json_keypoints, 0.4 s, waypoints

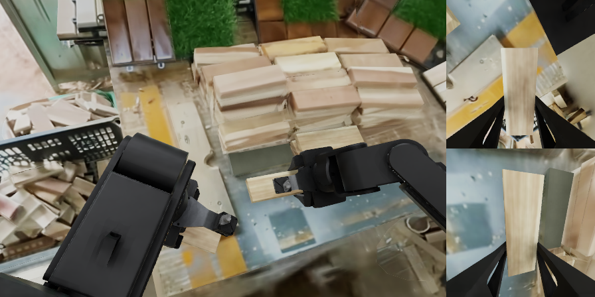R 550 -87 27, 26 18 -95, 96 2 27, 48. L 509 165 60, -9 -13 -99, -86 52 1, 47. Camera 392 173 583, 41 -21 -89, -23 -97 12
{"right": {"points": [518.9, -108.1, 141.2, 517.2, -87.8, 18.1, 583.2, -86.5, 36.5]}, "left": {"points": [519.3, 180.8, 178.3, 479.7, 182.3, 60.1, 537.4, 147.5, 59.6]}}

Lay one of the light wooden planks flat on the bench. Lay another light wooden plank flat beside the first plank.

{"right": {"points": [520.0, -107.5, 139.8, 507.6, -89.4, 13.7, 593.5, -87.5, 37.0]}, "left": {"points": [505.5, 165.6, 174.4, 472.0, 150.3, 57.0, 524.4, 134.9, 56.7]}}
